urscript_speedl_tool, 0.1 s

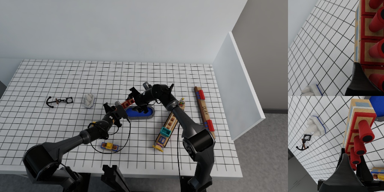R -54 782 461, -60 77 22, 52 59 -62, 54. L -133 850 457, 20 61 77, 53 59 -61, 31. Camera 988, 1 84 54, 100 -2 0

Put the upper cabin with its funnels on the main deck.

speedl(in_tool([0.010, -0.004, 0.089, 0.02, -0.09, 0.07]), a=5) # right
rq_move(118) # right
speedl(in_tool([0.000, 0.000, 0.000, 0.00, 0.00, 0.00]), a=5) # left
rq_move(208) # left
